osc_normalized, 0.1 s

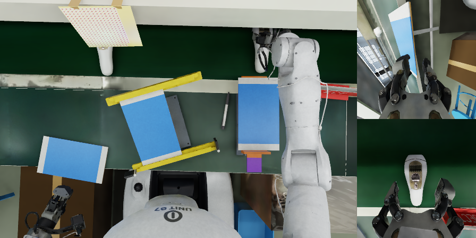R 614 -318 81, 51 -1 -86, -2 -100 1, 99. L 55 406 32, 72 -24 -65, -63 16 -76, 30. Camera 298 -12 962, 3 1 -100, 0 -100 -1

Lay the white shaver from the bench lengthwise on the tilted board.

[-0.005, -0.005, 0.001, -0.002, -0.006, 0.003, -0.66, 0.000, 0.000, 0.000, 0.000, 0.000, 0.000, 0.51]
